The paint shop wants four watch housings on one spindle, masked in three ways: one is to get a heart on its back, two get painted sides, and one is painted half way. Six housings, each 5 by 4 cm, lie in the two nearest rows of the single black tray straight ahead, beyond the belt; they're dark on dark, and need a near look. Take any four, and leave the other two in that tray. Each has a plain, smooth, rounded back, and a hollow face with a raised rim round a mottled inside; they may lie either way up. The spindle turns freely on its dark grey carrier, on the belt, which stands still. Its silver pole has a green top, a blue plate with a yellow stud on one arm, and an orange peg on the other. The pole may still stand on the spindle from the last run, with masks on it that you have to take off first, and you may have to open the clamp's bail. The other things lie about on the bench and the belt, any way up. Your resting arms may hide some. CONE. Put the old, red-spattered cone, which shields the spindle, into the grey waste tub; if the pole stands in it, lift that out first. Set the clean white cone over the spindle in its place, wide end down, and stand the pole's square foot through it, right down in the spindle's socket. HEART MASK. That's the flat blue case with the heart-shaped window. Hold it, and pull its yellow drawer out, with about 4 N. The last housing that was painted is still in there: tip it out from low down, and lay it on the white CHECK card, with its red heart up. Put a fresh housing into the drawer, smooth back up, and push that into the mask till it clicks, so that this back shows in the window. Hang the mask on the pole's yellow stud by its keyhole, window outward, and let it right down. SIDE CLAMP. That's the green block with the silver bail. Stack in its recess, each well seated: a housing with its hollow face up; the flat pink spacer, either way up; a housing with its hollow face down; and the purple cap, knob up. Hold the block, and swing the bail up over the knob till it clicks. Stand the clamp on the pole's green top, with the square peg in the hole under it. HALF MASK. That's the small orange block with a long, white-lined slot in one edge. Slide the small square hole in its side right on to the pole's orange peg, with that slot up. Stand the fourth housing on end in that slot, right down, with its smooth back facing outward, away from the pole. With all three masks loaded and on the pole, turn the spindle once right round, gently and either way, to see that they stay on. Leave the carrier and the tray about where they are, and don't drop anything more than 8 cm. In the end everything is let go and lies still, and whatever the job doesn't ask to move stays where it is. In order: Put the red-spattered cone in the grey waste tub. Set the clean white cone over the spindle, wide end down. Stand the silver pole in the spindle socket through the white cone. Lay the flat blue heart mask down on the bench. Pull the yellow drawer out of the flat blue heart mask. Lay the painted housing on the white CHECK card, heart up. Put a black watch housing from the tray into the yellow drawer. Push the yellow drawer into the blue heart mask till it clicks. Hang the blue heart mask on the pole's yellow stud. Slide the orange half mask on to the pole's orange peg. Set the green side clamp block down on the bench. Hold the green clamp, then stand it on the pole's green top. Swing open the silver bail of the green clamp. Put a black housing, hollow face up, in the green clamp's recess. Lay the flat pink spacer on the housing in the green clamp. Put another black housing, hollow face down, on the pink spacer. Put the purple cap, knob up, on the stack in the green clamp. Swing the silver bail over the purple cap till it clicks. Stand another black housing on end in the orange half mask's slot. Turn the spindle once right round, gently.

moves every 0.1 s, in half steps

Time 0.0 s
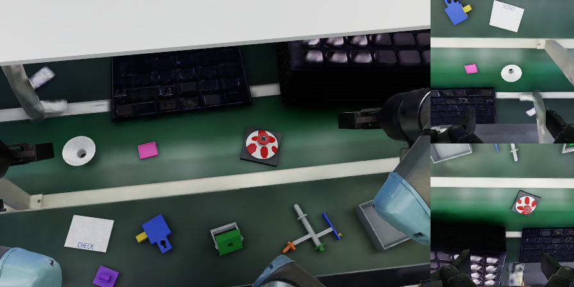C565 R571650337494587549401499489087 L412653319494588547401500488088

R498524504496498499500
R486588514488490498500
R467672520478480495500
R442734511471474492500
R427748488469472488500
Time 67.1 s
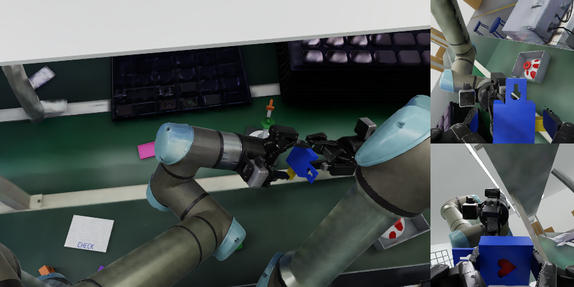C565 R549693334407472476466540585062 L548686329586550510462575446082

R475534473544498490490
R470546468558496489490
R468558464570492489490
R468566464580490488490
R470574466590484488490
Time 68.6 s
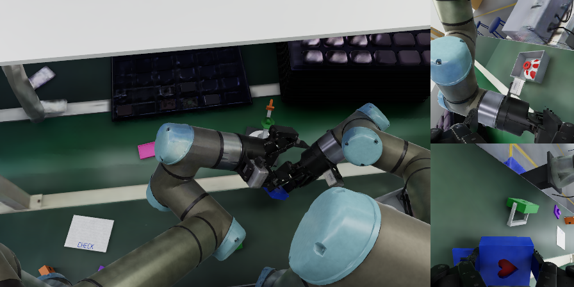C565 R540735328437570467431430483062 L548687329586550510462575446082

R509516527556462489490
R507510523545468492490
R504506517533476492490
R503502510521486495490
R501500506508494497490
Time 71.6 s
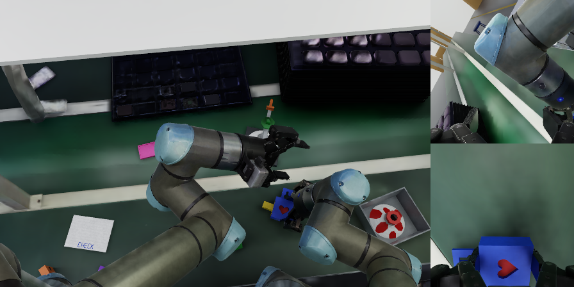C565 R550753318476597508468500405062 L548687329586550510462575446082

R500508500
R500506500
R500506498
R500506500
R500506500
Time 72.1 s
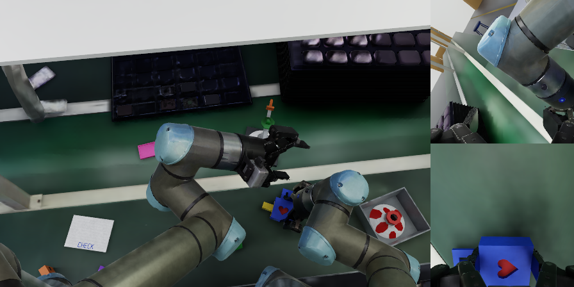C565 R550755318476597508468500405062 L548687329586550510462575446082

R500506500
R500506500
R500506500
R500506500
R500506498
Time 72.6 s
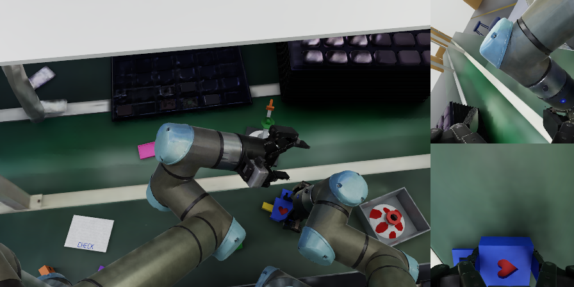C565 R550756318476597508468500405062 L548687329586550510462575446082

R500506498498500498490
R500504500
hold
hold
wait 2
L496540503487498504500
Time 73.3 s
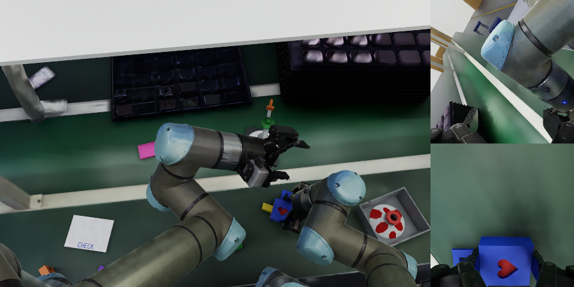C565 R550757318477597508468500405062 L548687329586551510462575445082

L477640505453492518500
L448756499411482533500
L456700496430484525500
L440708480422478526500
L430696465422474526500
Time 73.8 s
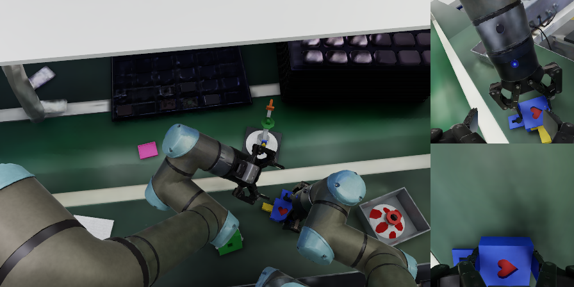C565 R550757318477597508468500405062 L538730327575565488461528412082

L423700460418474528500
L461590475462486513500
L491522495490496503500
hold
hold
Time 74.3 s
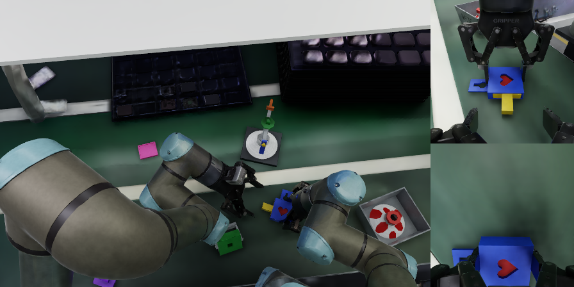C565 R550757318477597508468500405062 L531749323570567477468500405082

hold
hold
L506502499500502500460
L514504498500502500460
L519506496500502500460
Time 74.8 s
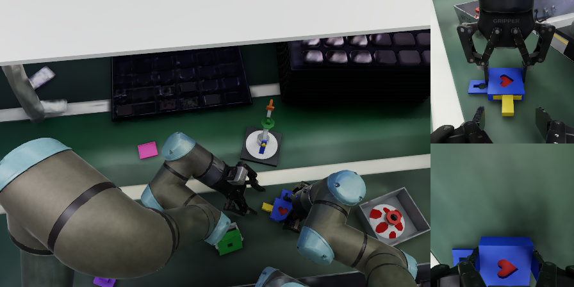C565 R550757318477597508468500405062 L532749323570567476468500405059

L517506496500502500474
L515508496500502500489
L513508496
L512508498
L510506497
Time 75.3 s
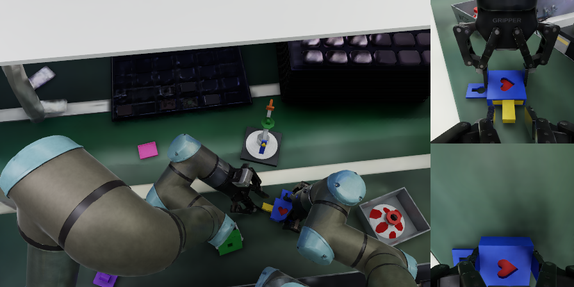C565 R550757318477597508468500405062 L535751322570567475467500406041

L510506497
L506506497
L506506499
L506506499
L506506499
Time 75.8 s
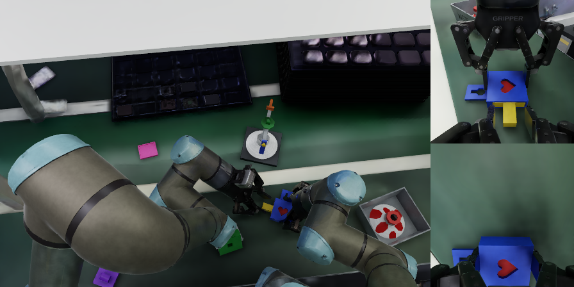C565 R550757318477597508468500405062 L537752322570567475467500406041

L506506499
L504504499
L506504499
L504504499
L504504499
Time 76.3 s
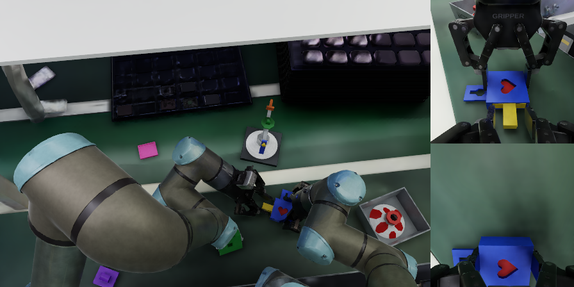C565 R550757318477597508468500405062 L538753321570567475467500406041

L504504499
L504504499
L506504499
L504502499
L506504499
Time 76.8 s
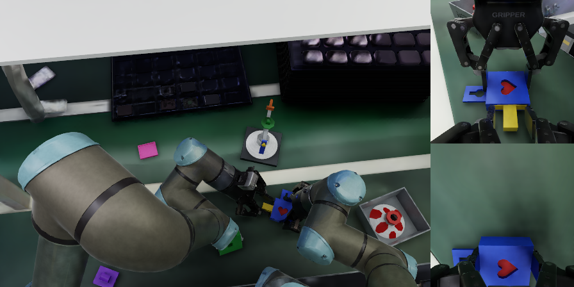C565 R550757318477597508468500405062 L539754321570567475467500406041

L504504499
L502504498
hold
hold
hold
L500500500500500500469
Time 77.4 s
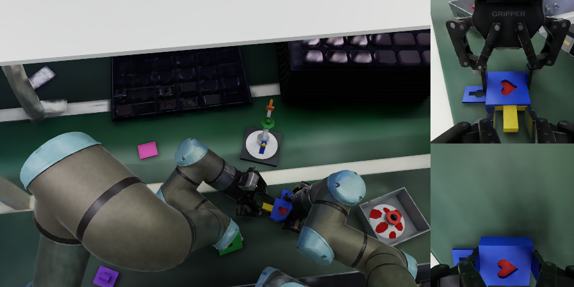C565 R550757318477597508468500405062 L539754321570567475467500406040

L500500500500500500469
L500500500500500500470
L500500500500500500485
L500500500500500500493
L500500500500500500493
L500500500500500500493
hold
L492500501
L485500504
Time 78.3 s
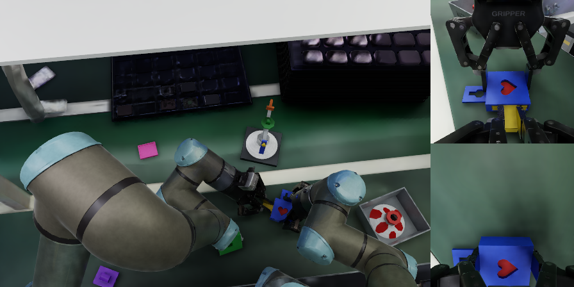C565 R550757318477597508468500405062 L538754321570567475467500406018

L479500507
L479500509
L479498509
L479498507
L479498507
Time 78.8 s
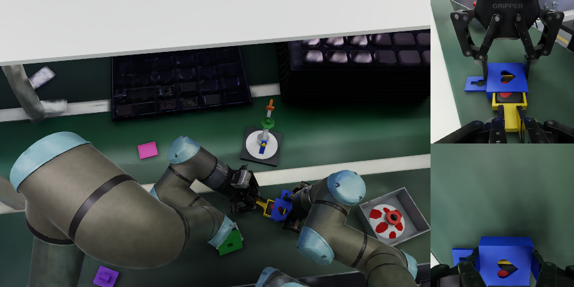C565 R550757318477597508468500405062 L534755323570567475467500406018

L479498507
L483498508
L483496506
L485496506
L483496506
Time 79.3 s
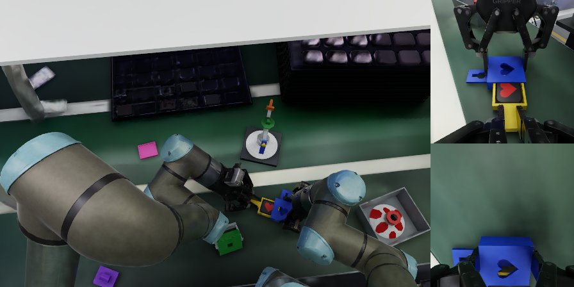C565 R550757318477597508468500405062 L530755324570567475467500406018

L485496506
L487496506
L489496505
L489496505
L491496505
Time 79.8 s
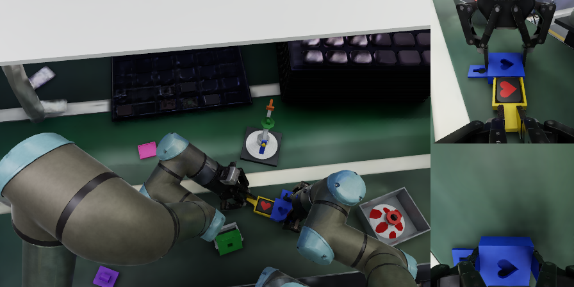C565 R550757318477597508468500405062 L527755325570567475467500406018

L492496503
L494496503
L494496503
L494496503
L496496503
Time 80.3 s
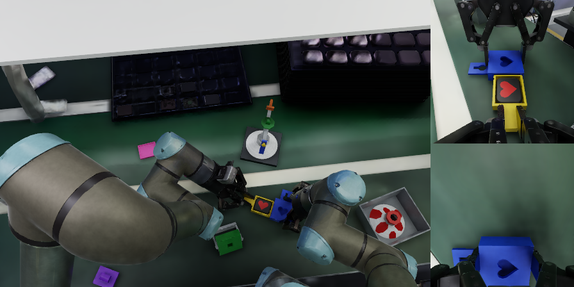C565 R550757318477597508468500405062 L525755325570567475467500406018

L496496503
L496496503
L496496503
L496496503
L496496503
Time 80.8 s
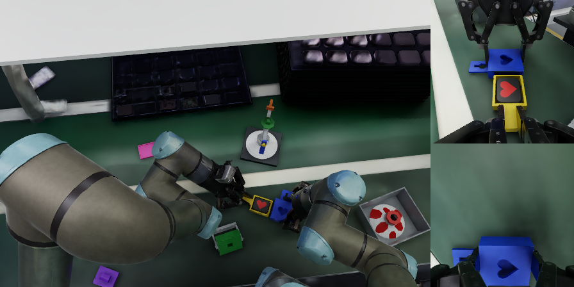C565 R550757318477597508468500405062 L524755326570567475467500406018

L496496503
L496496503
L496496503
L496496503
L498496502
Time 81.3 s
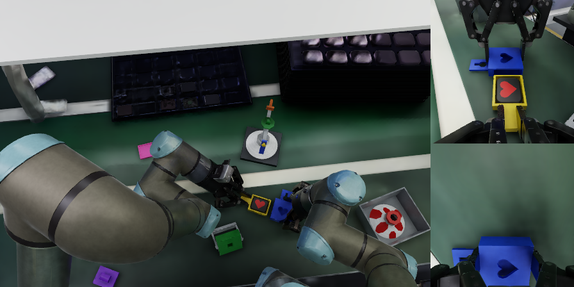C565 R550757318477597508468500405062 L523755326570567475467500406018

L500496502
L500496500
L500496500
L500496500
L500496502
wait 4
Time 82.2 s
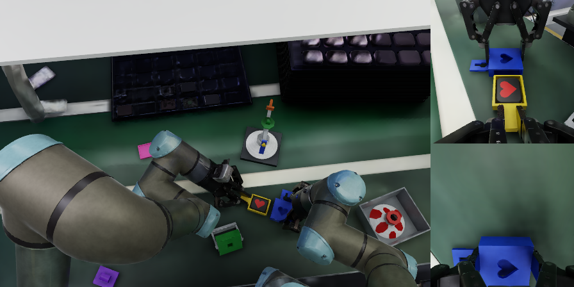C565 R550757318477597508468500405062 L523754326570567475467500406018

R500500500500500500515
R500500500500500500515
R500500500500500500515
R500500500500500500509
R511456495
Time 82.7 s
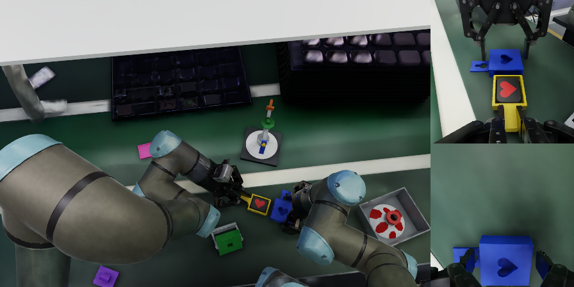C565 R550756318477597507468500405078 L523754326570567475467500406018

R521414493
R521422497
R508468497
hold
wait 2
L504484499500486500490
